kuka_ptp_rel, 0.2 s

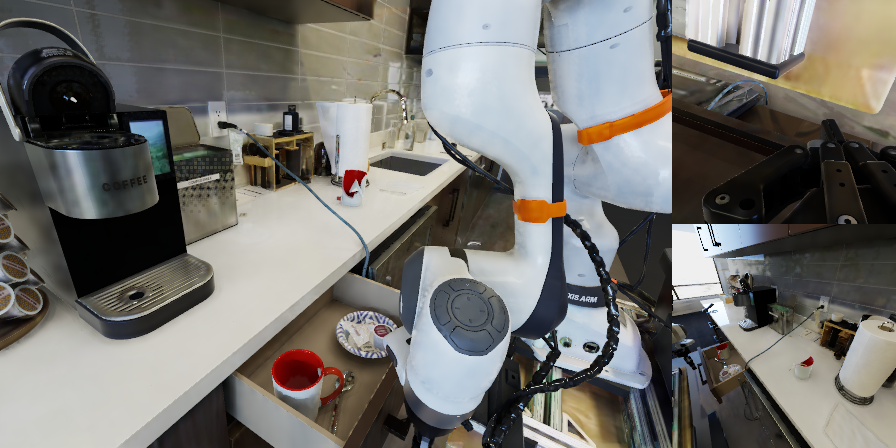R joints 47 27 16 -150 -52 152 100, 124 283 81, 7 -31 -95, -20 93 -32, 0. Camera 72 659 590, 49 -77 -40, -83 -56 6

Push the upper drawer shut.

PTP_REL {A1 0.09, A2 0.00, A3 -0.08, A4 -0.07, A5 -0.01, A6 0.08, A7 0.02}
